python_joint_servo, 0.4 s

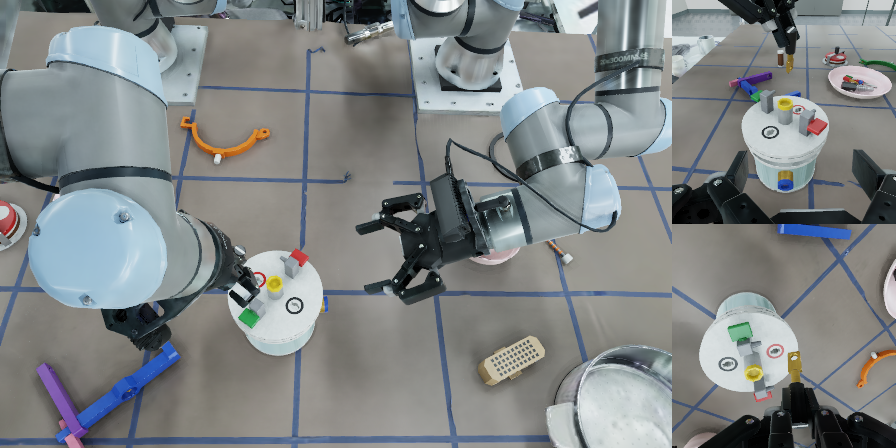R joints 100 -52 51 -67 -79 53, 606 -85 242, -42 13 -90, -67 -71 21, 15. L joints -81 -111 -111 -55 26 98, 580 85 192, 9 -89 -44, -99 -10 1, 88. Camera 876 14 801, -50 5 -86, 1 100 5
right.servo_j([1.741, -0.905, 0.889, -1.163, -1.382, 0.922])
right.gripper.move(0.015)
left.servo_j([-1.422, -1.944, -1.930, -0.966, 0.459, 1.706])
left.gripper.move(0.088)

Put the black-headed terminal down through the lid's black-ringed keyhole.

right.servo_j([1.718, -0.627, 0.472, -0.894, -1.140, 0.643])
right.gripper.move(0.000)
